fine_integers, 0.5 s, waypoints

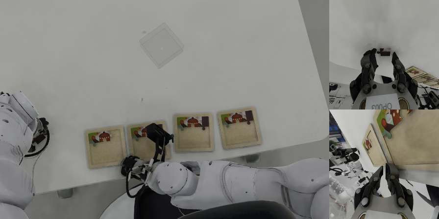R 339 135 15, 43 57 -71, -42 -56 -71, 6. L 455 363 19, -1 2 -100, 52 -86 -3, 40. Camera 131 59 1392, 24 -4 -97, -18 -98 0
33941,13509,1545,-22537,7533,-3144,574,45535,36294,1907,-30027,-8366,90,4023

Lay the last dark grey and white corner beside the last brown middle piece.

33943,13514,1546,-22535,7533,-3144,724,45381,36684,1311,-30007,-8357,99,4124
